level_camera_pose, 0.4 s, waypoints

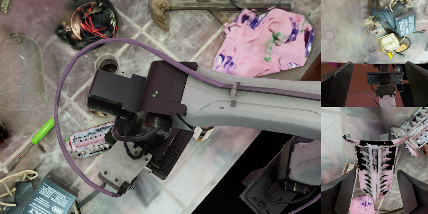R -9 662 127, -16 97 -19, -84 -3 54, 71. L -277 454 -105, -31 90 32, 72 0 70, 87. Camera 764, 0 96 26, 100 0 0
R498665282484597481416497554071 L431613224469590532572500570087

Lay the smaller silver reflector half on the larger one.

R474665283493599491438503578030
